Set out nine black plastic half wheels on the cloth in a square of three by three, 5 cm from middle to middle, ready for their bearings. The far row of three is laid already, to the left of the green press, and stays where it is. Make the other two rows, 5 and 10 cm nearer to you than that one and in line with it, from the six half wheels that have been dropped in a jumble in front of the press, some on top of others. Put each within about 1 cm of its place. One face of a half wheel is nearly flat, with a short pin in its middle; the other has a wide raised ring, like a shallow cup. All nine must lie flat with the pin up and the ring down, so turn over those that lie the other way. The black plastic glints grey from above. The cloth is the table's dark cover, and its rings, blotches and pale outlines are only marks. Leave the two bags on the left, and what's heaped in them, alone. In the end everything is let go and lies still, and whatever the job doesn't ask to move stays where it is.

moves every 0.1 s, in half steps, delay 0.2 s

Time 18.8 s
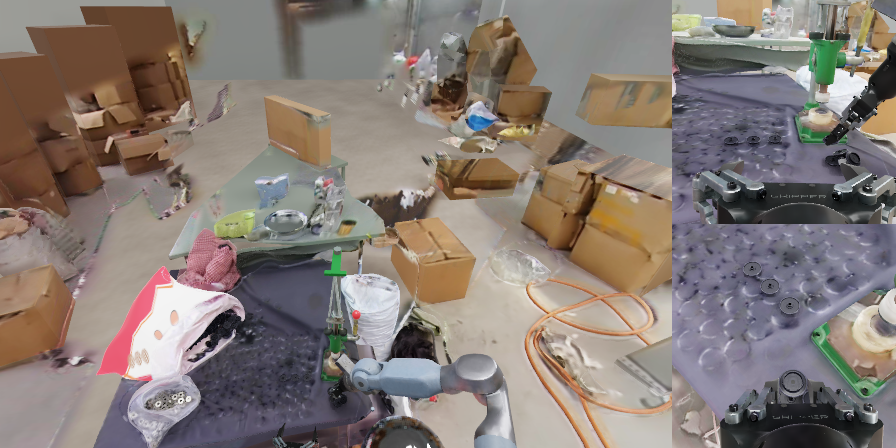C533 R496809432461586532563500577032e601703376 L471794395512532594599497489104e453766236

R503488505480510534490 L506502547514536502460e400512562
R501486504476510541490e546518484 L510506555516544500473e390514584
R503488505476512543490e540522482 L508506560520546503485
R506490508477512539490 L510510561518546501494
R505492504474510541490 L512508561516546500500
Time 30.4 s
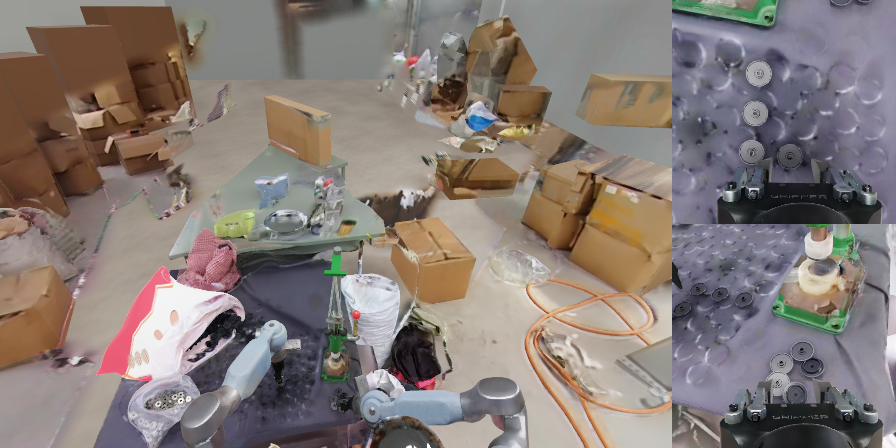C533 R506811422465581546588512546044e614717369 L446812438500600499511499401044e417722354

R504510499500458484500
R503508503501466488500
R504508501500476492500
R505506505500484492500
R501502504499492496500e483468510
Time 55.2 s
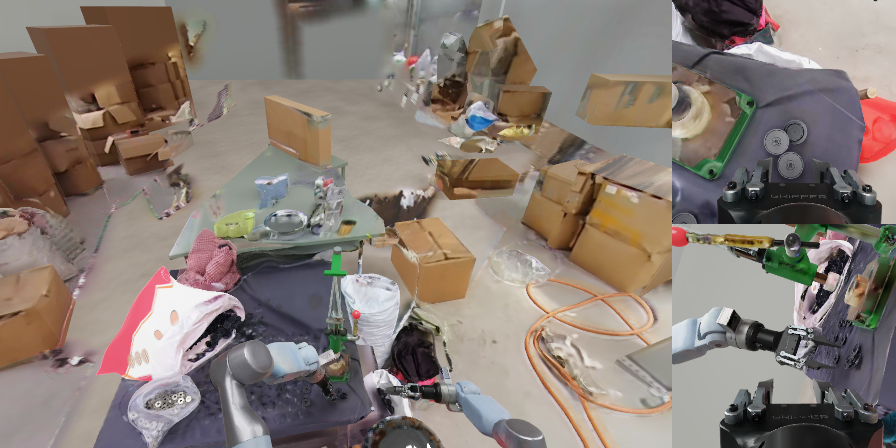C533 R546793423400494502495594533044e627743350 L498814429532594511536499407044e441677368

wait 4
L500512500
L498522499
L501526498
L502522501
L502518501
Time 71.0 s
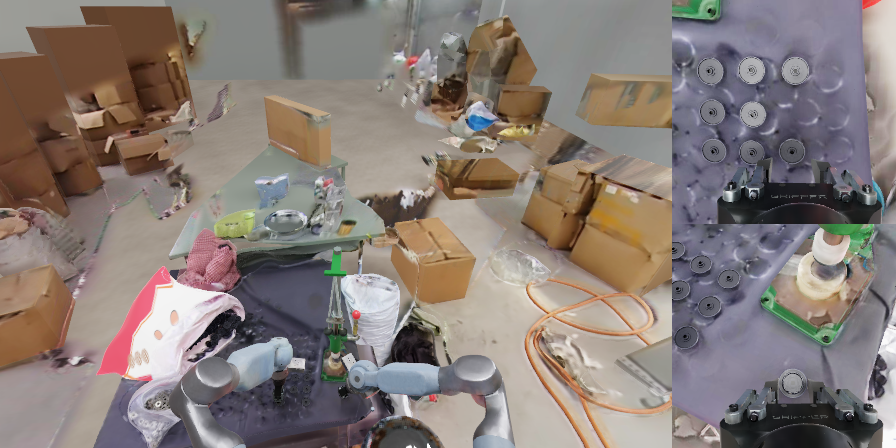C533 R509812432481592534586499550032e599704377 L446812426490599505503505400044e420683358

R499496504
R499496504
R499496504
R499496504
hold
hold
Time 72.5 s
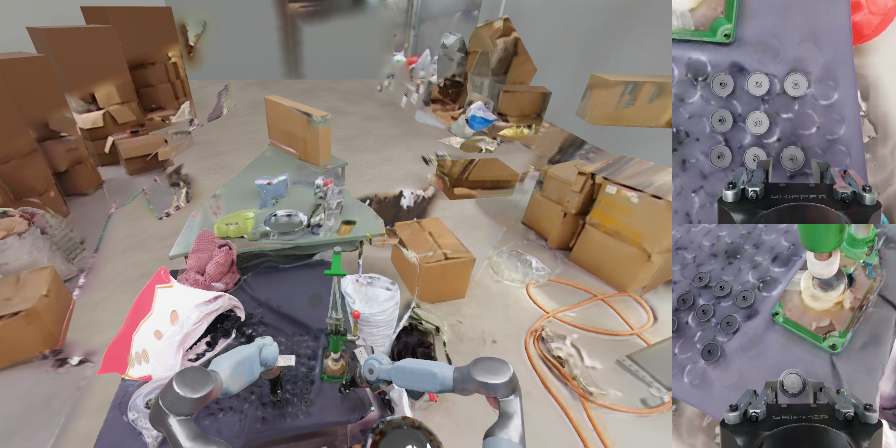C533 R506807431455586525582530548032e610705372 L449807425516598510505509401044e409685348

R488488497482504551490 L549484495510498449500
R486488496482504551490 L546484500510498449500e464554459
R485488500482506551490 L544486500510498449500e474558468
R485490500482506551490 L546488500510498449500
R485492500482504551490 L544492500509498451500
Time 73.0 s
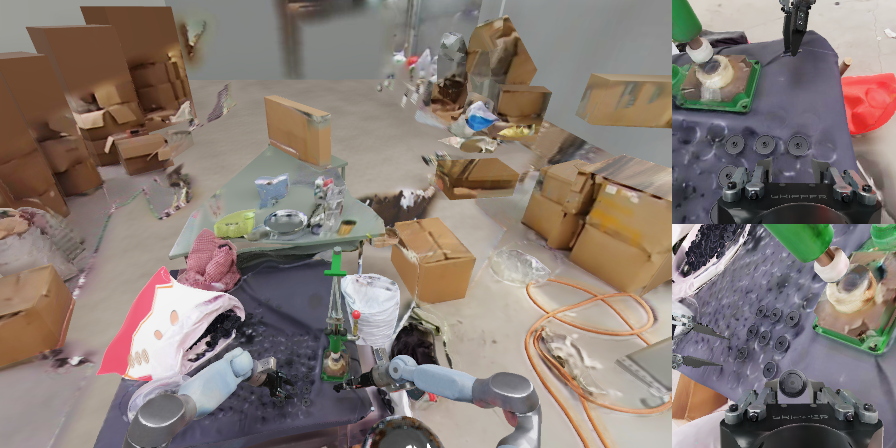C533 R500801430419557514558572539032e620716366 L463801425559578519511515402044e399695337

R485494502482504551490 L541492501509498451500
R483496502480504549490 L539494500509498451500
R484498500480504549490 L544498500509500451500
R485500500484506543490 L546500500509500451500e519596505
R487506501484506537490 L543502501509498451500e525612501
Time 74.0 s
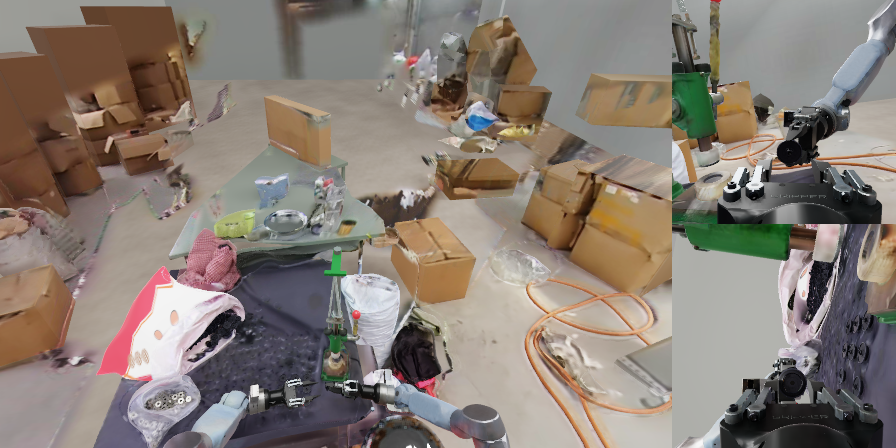C533 R491796428401493511495599515032e606744362 L486796425596505526525517405044e406734335

Re500490506 L503500505
hold
hold
hold
hold
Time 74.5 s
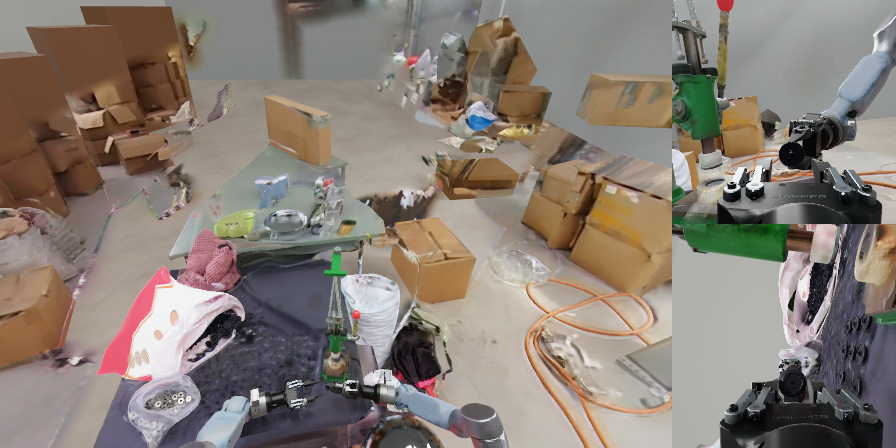C533 R491796429401493511495599516032e605743362 L486796426596501527527516405044e409741334

hold
hold
hold
hold
hold
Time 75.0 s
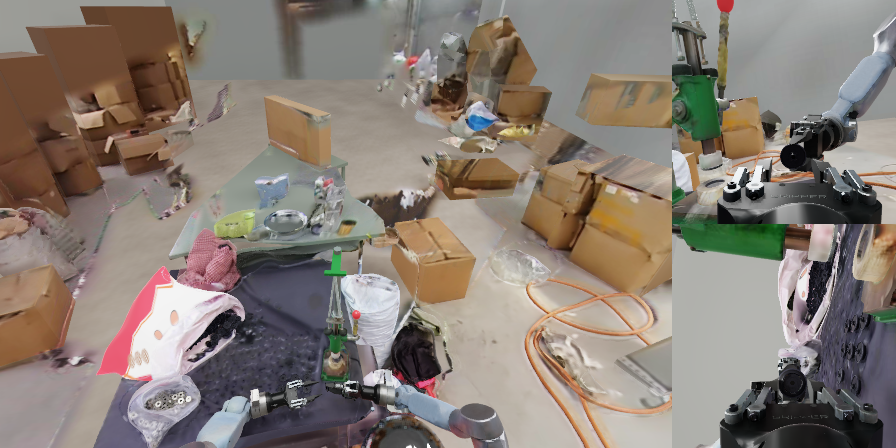C533 R491797428401493511495599515032e605743362 L486796426596500527527516405044e409741334

L510502503
L520502503
L523504498
L519502497e506520487
L517500498e506526485
L515496504
L516498502
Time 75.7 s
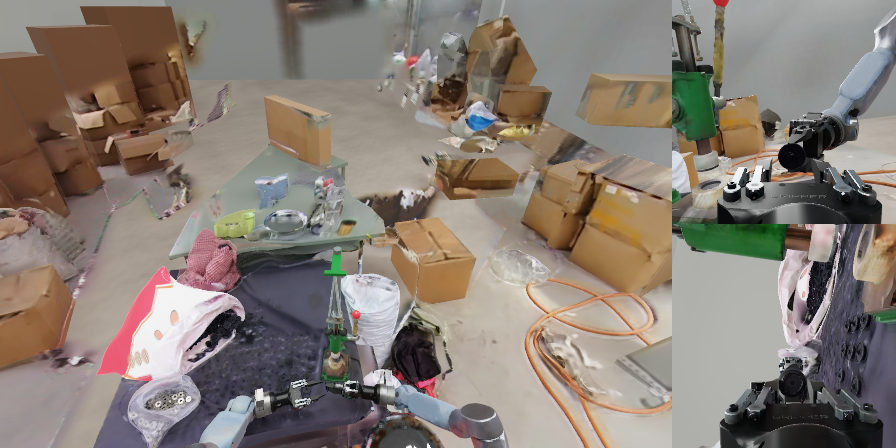C533 R491796428401493511495599515032e605743362 L490796427596500528527516405044e410744333

L513500499
L508500500e507520489
L510502501e510524486
L506498502500500500477
L502500499500500500477
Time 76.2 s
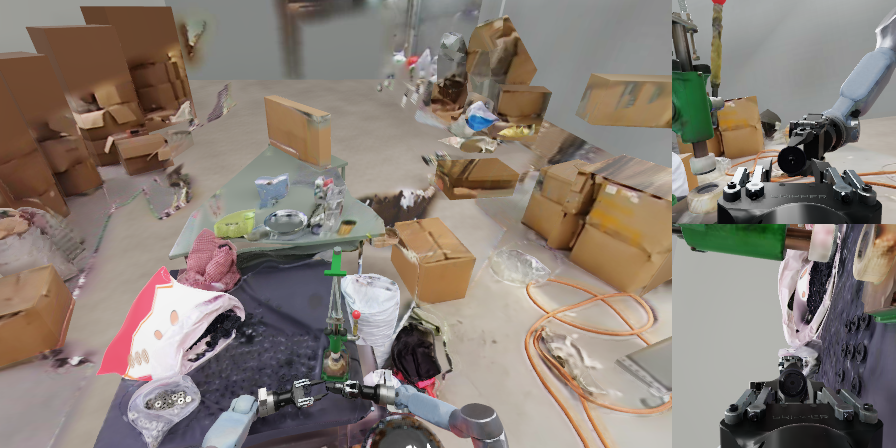C533 R491796428401493511495599515032e605743362 L493796427596500528527516405044e411747332

L501498498500500500485
L500500500500500500491
L500500500500502500490
L500500500500502500490
hold
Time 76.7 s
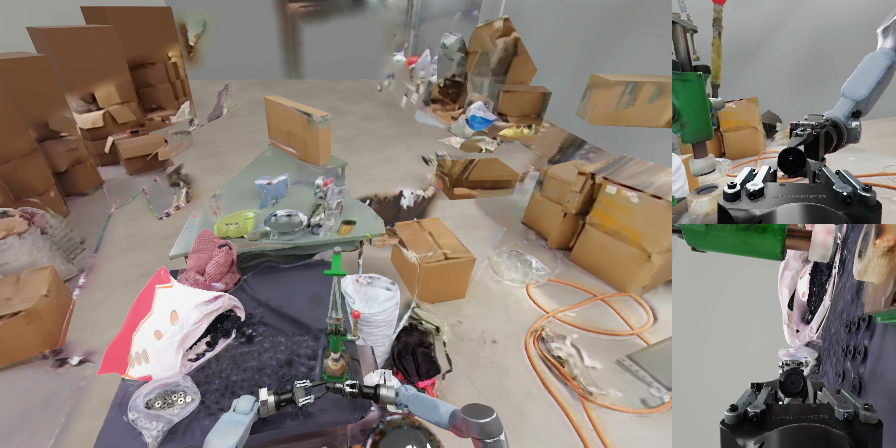C533 R491796428401493511495599515032e605743362 L493796427596500527527516405032e412748331

hold
hold
hold
R500500500500500500514
R500500500500500500514
R500500500500500500510
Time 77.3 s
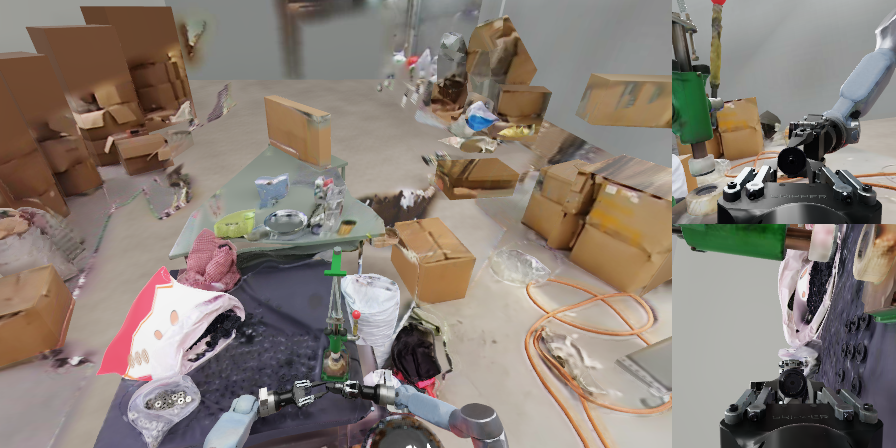C533 R491796428401493511495599515038e605743362 L493796427596500527527516405032e412748331

hold
hold
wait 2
R517500498 L488500497496498514490
R536500497 L477502494493498527490
R559500496 L461500491489502541490
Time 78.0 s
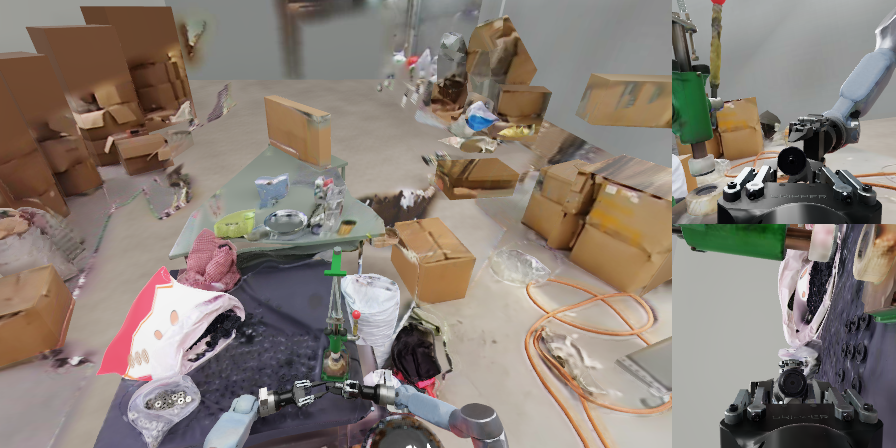C533 R492796428401493511494599515044e607743362 L492797427596504528527516405032e410745330

R571502492 L459502491487502548490
R575500491 L455498496488502551490e458440478
R572496493 L458502493486502550490e471452484
R562494494 L459500497487500548490
R554496494 L456502500489502549490
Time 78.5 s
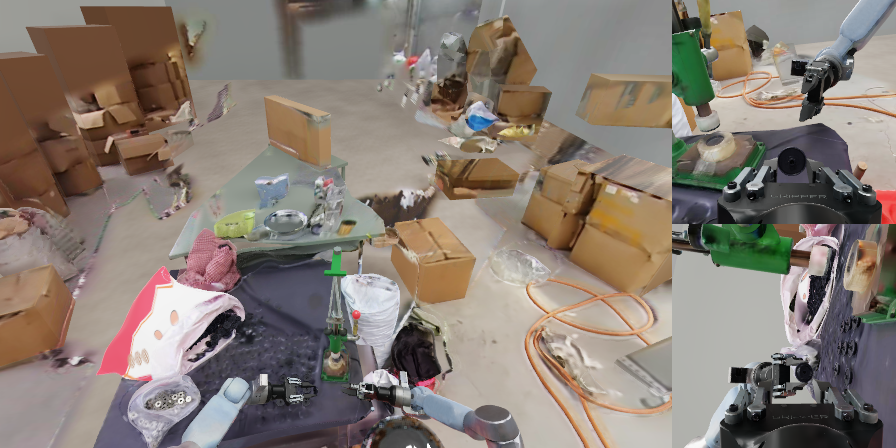C533 R509796427401493511494599516044e615740359 L480801426584549524520513403032e399731327

R539498494 L459508499488502551490
R528500495 L458514501488500551490
R513498497 L461516500486502550490
R504500499 L465520501486502550490
Re497486510 L470524502486502550490
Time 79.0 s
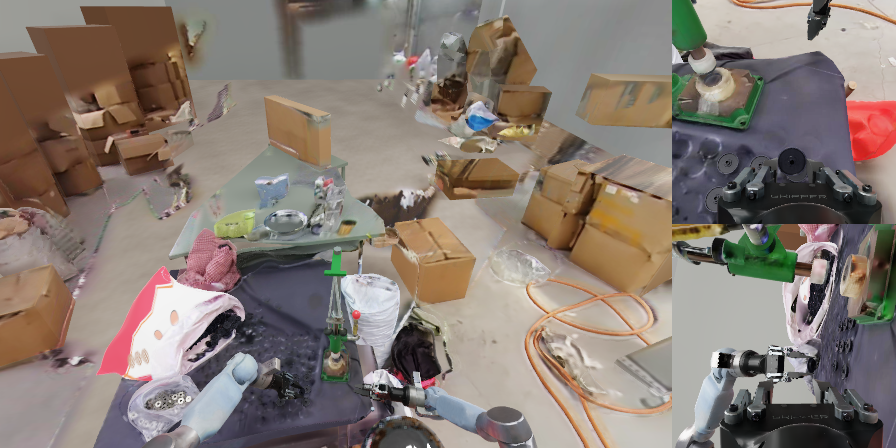C533 R518795426401493511494599516044e621738357 L466806425551585515515508401032e399721332

Re497484510 L471532500486502550490
L479534502488502544490e542496559
L481532503489500541490
L489528501491500533490
L494524500493500525490
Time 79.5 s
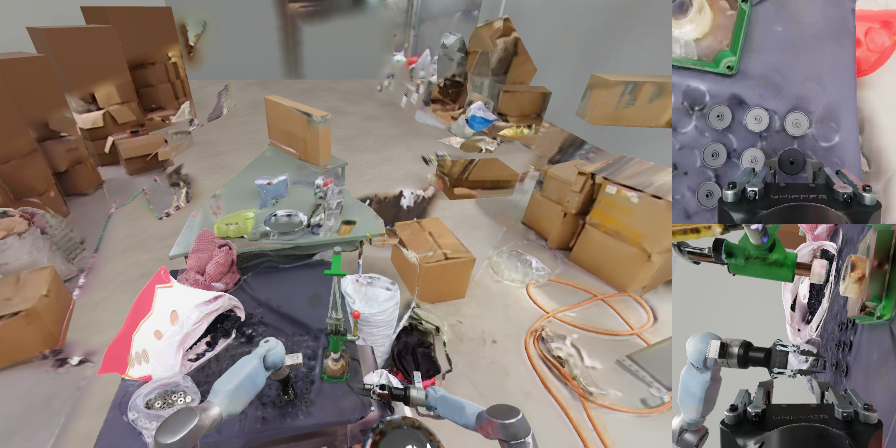C533 R518795426401493511495599516044e621737358 L459814426510599503512502401032e407718345

L494524500496500514490
L496524501
Re497486510 L494520500
Re497486510 L497518495e503492505
L499512498e501488504
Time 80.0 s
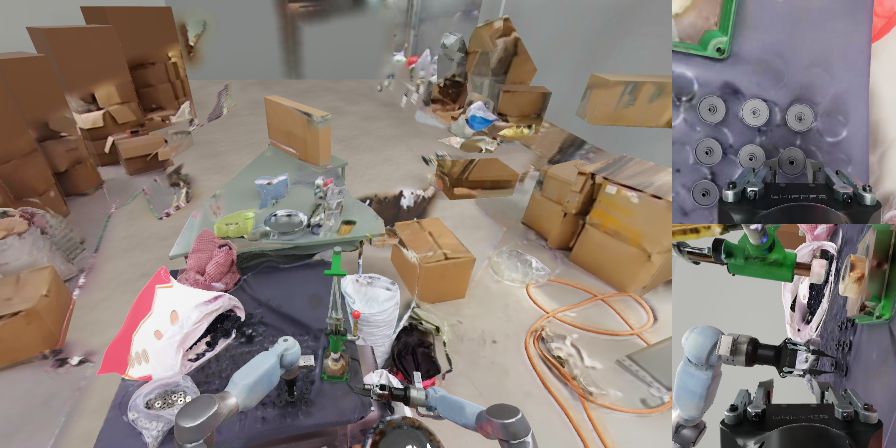C533 R518794426401492511494599515044e620736359 L458819426499600500512500401032e413718352

L496504501
L499502502500500500514
L500502500500500500514
L500502500500500500510
hold
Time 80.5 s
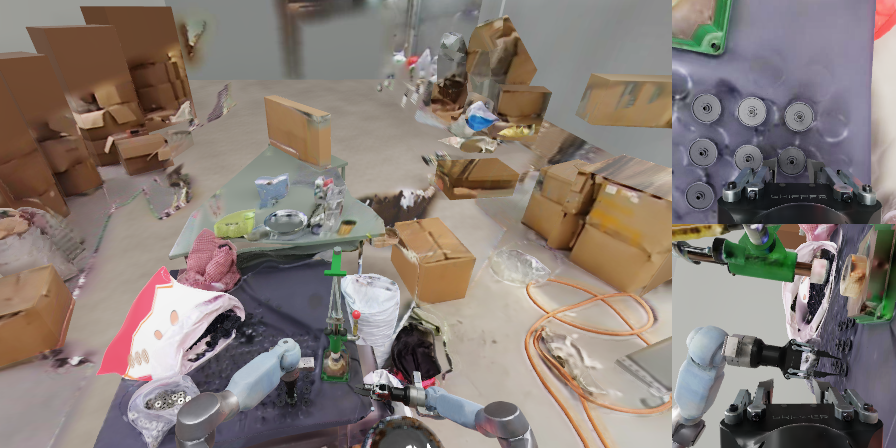C533 R518795426401493511495599515044e620735359 L458821426499600500512500401042e414717352

hold
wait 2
L500486500
L500472500
L491444502
L481426501
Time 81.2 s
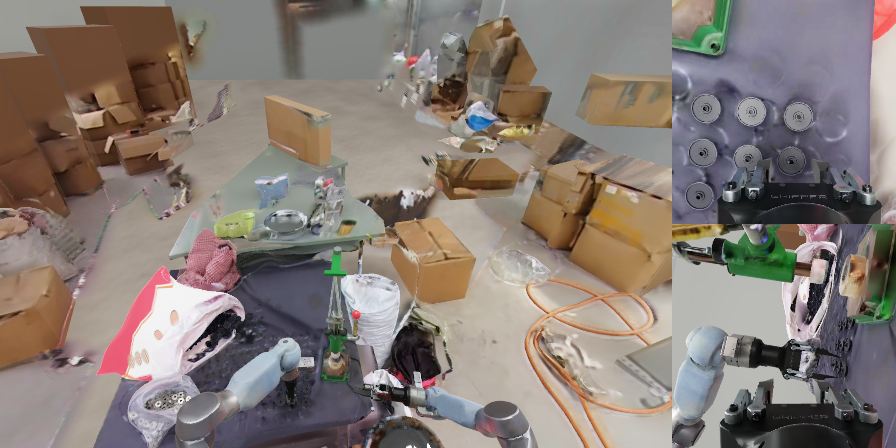C533 R518795426401493511495599515044e620735360 L458819426499600499511500401044e413715352

L460426503
L446438502e473448478
Re498490506 L440458500e475454479
Re498490508 L441470503
L455484498
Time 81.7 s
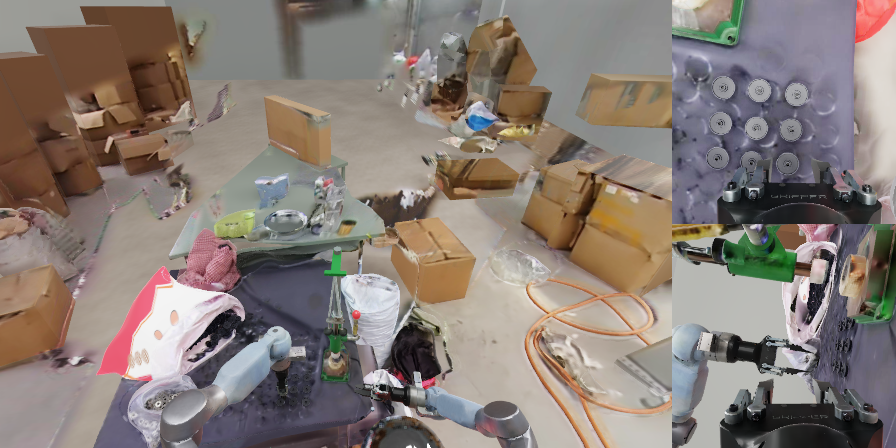C533 R518795426401492511494599515044e620735360 L449803426499600500512500401044e408707349

L465492499
L484496500
L492498500e498488499
L496498501e500488500
L496498501
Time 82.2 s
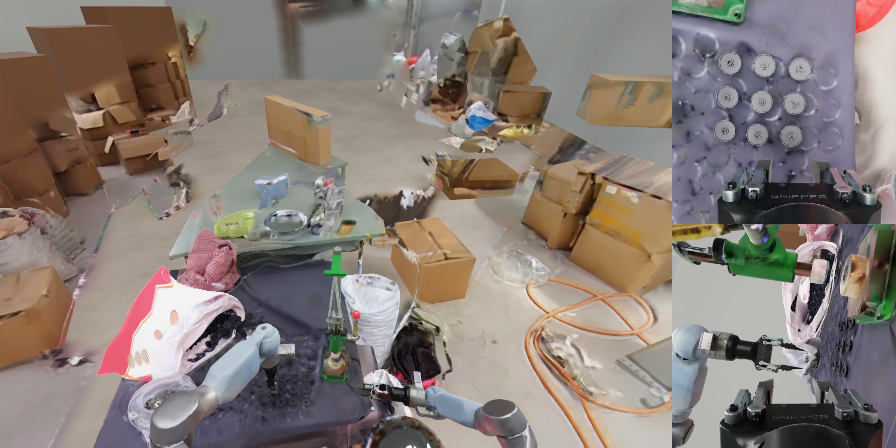C533 R518795426401493511495599515044e619734360 L442801425499600499512500401044e405704346

hold
hold
hold
hold
hold
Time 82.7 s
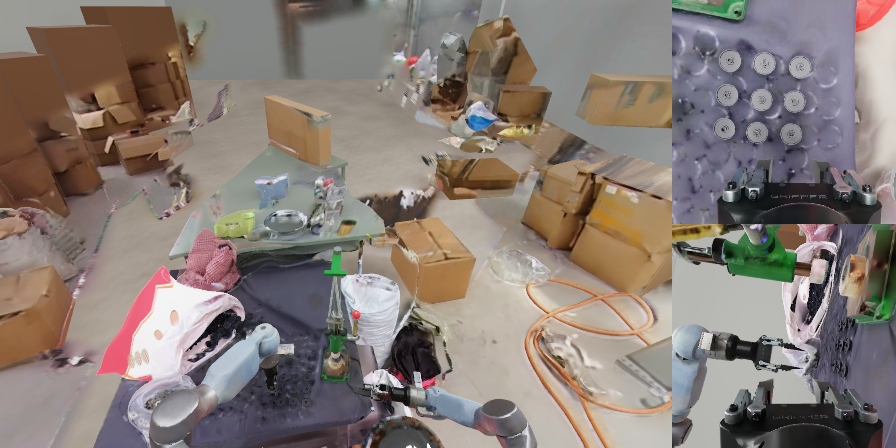C533 R518795426401493511495599515044e619734361 L442801425499600500512500401044e405703346

hold
hold
hold
hold
hold
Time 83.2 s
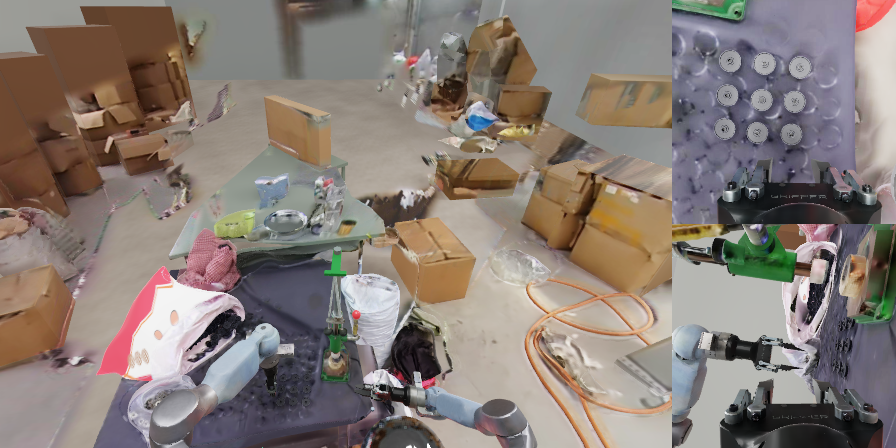C533 R518795426401493511495599515044e619734361 L442801425499600500512500401044e405703346

hold
hold
hold
hold
hold
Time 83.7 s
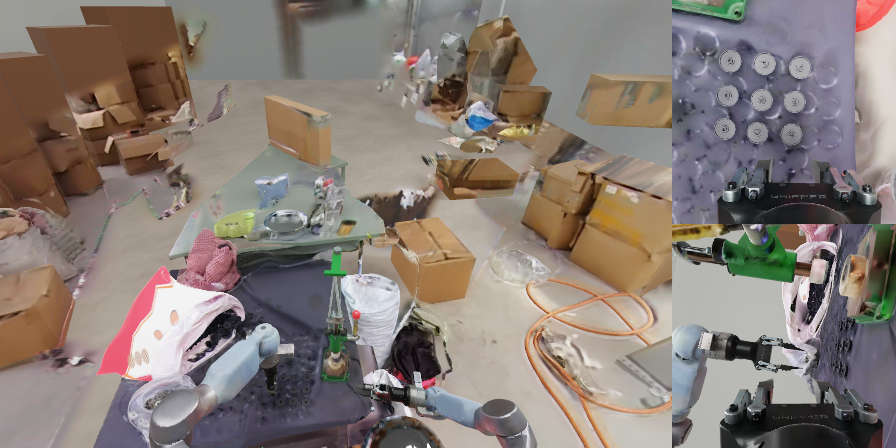C533 R518795426401493511495599515044e619734361 L442801425499600500512500401044e405703346

done
